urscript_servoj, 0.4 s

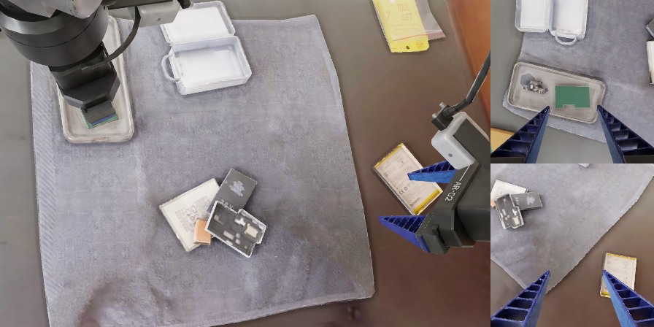R joints 2 -44 3 -122 -52 74 -111, 320 -254 82, 37 33 -87, 67 -74 0, 74. L joints -65 35 -59 -57 81 60 133, 482 87 57, 11 -36 -93, -96 -28 0, 70. Camera 141 201 711, 32 -37 -87, -17 -93 33
servoj([0.0422, -0.7595, 0.0438, -2.1260, -0.8998, 1.2935, -1.9309]) # right
rq_move(73) # right
servoj([-1.1306, 0.6065, -1.0246, -0.9934, 1.4064, 1.0557, 2.3259]) # left
rq_move(81) # left

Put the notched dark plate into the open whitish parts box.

servoj([-0.0286, -0.7890, 0.1451, -2.1130, -0.9014, 1.2887, -2.1160]) # right
rq_move(72) # right
servoj([-0.9736, 0.8435, -1.0137, -1.4422, 1.3236, 0.9705, 2.0386]) # left
rq_move(82) # left
